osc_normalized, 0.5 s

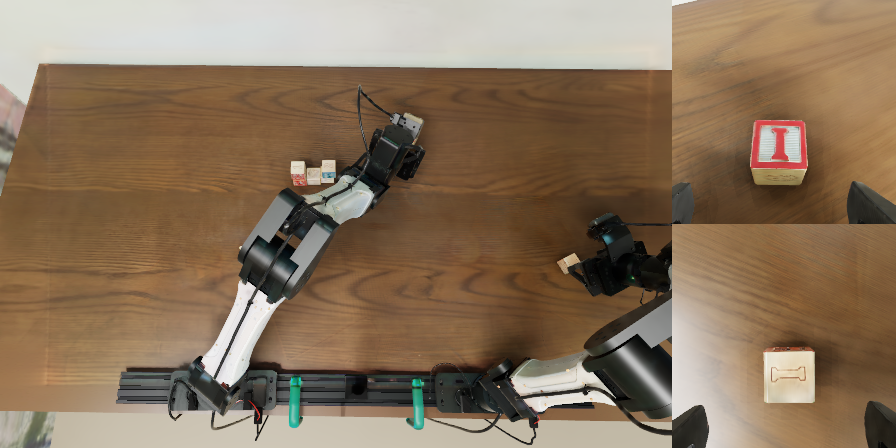R 241 -457 73, 35 19 -92, 44 -90 -1, 70. L 522 -108 47, 74 -40 -54, -47 -88 1, 69. Camera 27 37 896, 33 1 -94, 1 -100 0

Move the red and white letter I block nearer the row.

[0.000, 0.000, 0.000, 0.000, 0.000, 0.000, -0.53, -0.005, -0.004, 0.001, 0.002, 0.001, -0.003, -0.53]
